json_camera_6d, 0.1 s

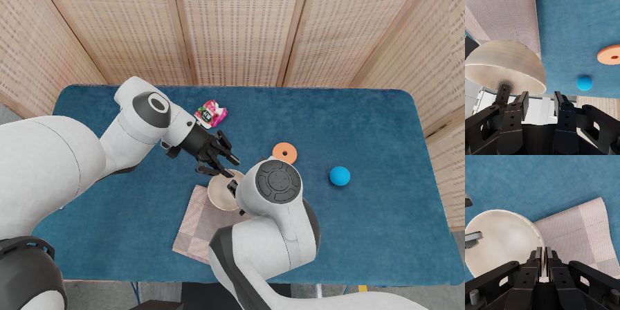R 32 128 707, -11 27 96, 75 66 -10, 5. L -5 32 725, 74 57 37, 36 -79 49, 34. Camera 873, 0 -37 -93
{"right": {"position": [0.032, 0.128, 0.707], "rotation": [0.655, -0.704, 0.275, 0.748, 0.656, -0.101], "gripper": 0.005}, "left": {"position": [-0.005, 0.032, 0.725], "rotation": [-0.573, 0.229, 0.787, 0.362, -0.791, 0.494], "gripper": 0.034}}

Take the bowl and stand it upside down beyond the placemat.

{"right": {"position": [0.032, 0.128, 0.707], "rotation": [0.655, -0.704, 0.275, 0.748, 0.656, -0.101], "gripper": 0.000}, "left": {"position": [0.000, 0.036, 0.736], "rotation": [-0.571, 0.232, 0.788, 0.361, -0.791, 0.494], "gripper": 0.030}}
